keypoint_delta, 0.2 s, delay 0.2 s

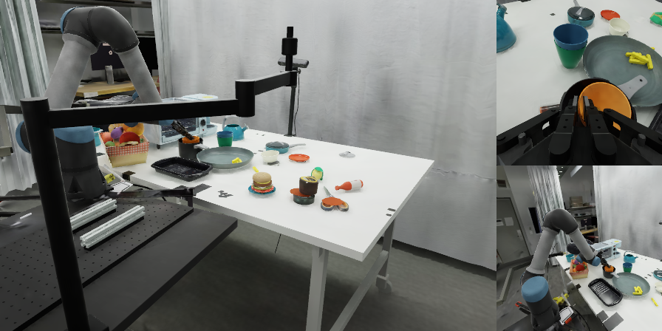R -270 435 1631, 72 69 4, 16 -11 -98, 8. Camera 524, 0 33 94, 100 0 0

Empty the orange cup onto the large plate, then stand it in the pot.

R500504500498502510502499488
